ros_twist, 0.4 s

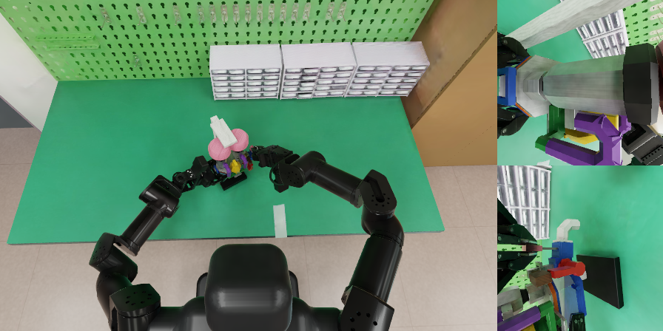R 627 -29 188, 61 48 -63, -51 85 16, 9. L 575 94 129, 50 -77 -41, -85 -51 -8, 56. Camera 28 -7 1248, 45 0 -89, 0 -100 0

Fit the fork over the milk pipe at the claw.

right_twist: {linear: {x: -0.003, y: -0.002, z: 0.017}, angular: {x: 0.00, y: 0.00, z: 0.00}}
right_gripper: {position: 0.000}
left_twist: {linear: {x: 0.000, y: 0.000, z: 0.000}, angular: {x: 0.00, y: 0.00, z: 0.00}}
left_gripper: {position: 0.043}
